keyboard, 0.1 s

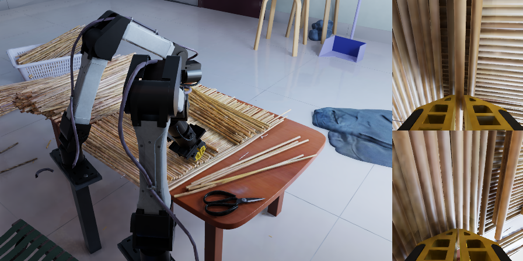R 3 643 883, 38 86 34, 62 -51 60, 0. L -94 641 1059, -10 98 -14, 69 17 71, 6. Camera 671, 0 53 85, 100 0 0

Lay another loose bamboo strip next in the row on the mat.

L> d1 w1 x5
